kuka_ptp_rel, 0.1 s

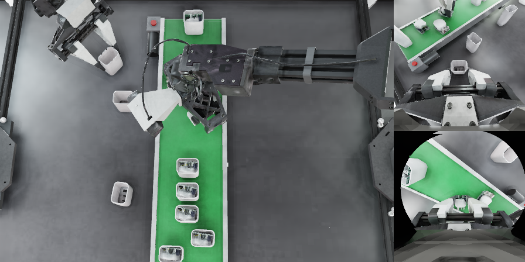R joints -15 32 -7 -1 67 -47, 114 -5 54, 1 0 -100, 83 56 1, 34. L joints 64 24 26 130 -64 -44, 237 187 35, -44 -55 -71, -77 63 -1, 42. Camera -155 -24 817, 28 2 -96, 0 -100 -2

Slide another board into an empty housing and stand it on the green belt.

R: PTP_REL {A1 0.12, A2 -0.77, A3 -0.67, A4 -0.06, A5 1.33, A6 0.52}
R: GRIP(0.0)
L: PTP_REL {A1 -0.09, A2 -1.70, A3 -0.14, A4 0.50, A5 -1.32, A6 -1.84}
L: GRIP(0.0)
